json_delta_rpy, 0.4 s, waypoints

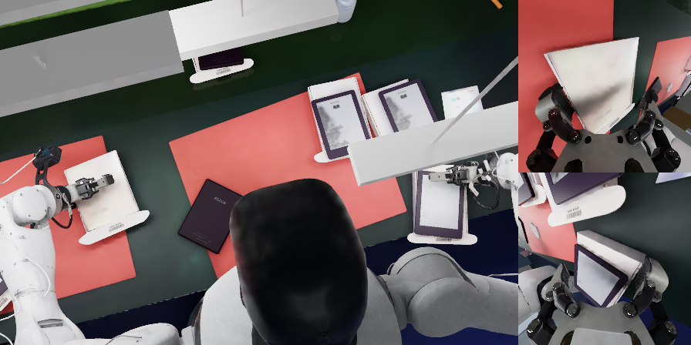R 241 -477 41, 27 50 -82, -3 -85 -52, 120. L 432 363 43, 25 -50 -83, 2 -86 52, 120. Camera 41 49 1586, 20 -5 -98, -26 -97 0

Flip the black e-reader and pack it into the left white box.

{"right": {"position": {"x": 9.6, "y": 29.3, "z": 0.6}, "rotation": {"roll": -0.1, "pitch": 0.3, "yaw": 12.7}}, "left": {"position": {"x": 0.5, "y": -42.2, "z": 3.3}, "rotation": {"roll": -0.2, "pitch": -0.3, "yaw": -6.1}}}
